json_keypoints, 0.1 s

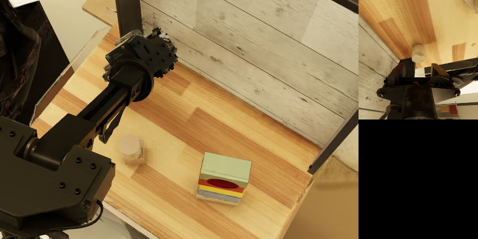R 348 138 61, 17 46 -87, -94 34 0, 50. Camera 84 -123 771, 30 20 -93, 55 -84 0
{"arm": {"points": [328.0, 83.0, 165.3, 381.5, 125.8, 60.7, 315.3, 150.0, 60.5]}}

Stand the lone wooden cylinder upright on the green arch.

{"arm": {"points": [327.9, 83.5, 162.9, 382.6, 127.0, 59.0, 315.6, 150.9, 58.1]}}
